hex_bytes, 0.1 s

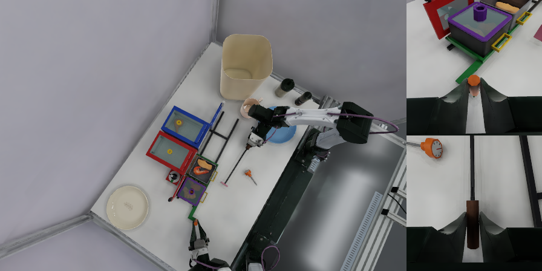R 235 948 126, -45 58 -68, -83 2 56, 18. L -35 922 -239, -24 15 96, 97 0 24, 16. Camera 986, 0 98 18, 100 0 0

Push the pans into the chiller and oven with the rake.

86D79A7C476A7FD85DFFF800800800800800800E50
